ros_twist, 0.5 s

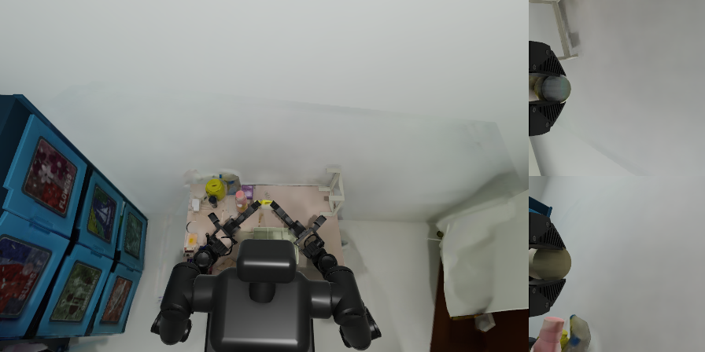R 402 -39 278, 68 71 18, 26 0 -97, 34. L 400 29 280, 67 -72 18, -26 0 97, 26. Camera -82 7 1464, 47 0 -88, 3 -100 2

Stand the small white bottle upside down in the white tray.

right_twist: {linear: {x: 0.002, y: 0.000, z: 0.005}, angular: {x: 0.01, y: -0.01, z: 0.00}}
right_gripper: {position: 0.000}
left_twist: {linear: {x: 0.002, y: 0.003, z: -0.001}, angular: {x: 0.00, y: 0.00, z: 0.01}}
left_gripper: {position: 0.000}
